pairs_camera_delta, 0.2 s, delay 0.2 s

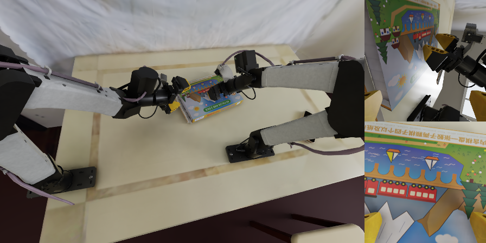R 177 -154 669, -36 -4 93, 83 -47 30, 94. L -1 -103 557, 79 -16 60, 43 -56 -71, 93. Camera 567, 8 -44 -89

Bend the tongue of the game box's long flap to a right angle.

R: position x=+0 y=+16 z=+5 rotation rx=-2.4 ry=+0.5 rz=-1.3 grip=+1 | L: position x=+13 y=+2 z=+2 rotation rx=+0.7 ry=+0.7 rz=+0.5 grip=+1
